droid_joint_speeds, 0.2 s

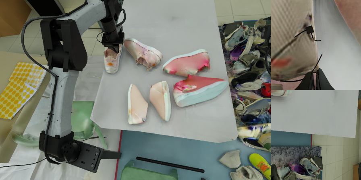R joints -8 131 102 -23 -38 -108, 571 -284 194, 56 55 -62, 65 16 74, 95. L joints 0 151 134 -72 -3 -11, 504 315 90, 1 5 -100, 19 -98 -5, 6. Camera 63 8 630, 39 25 -89, 26 -95 -15

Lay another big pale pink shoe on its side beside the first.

[0.00, 0.00, 0.00, 0.00, 0.00, 0.00, 0.02, 0.06, -0.14, -0.16, 0.05, 0.05, -0.01, 1.00]
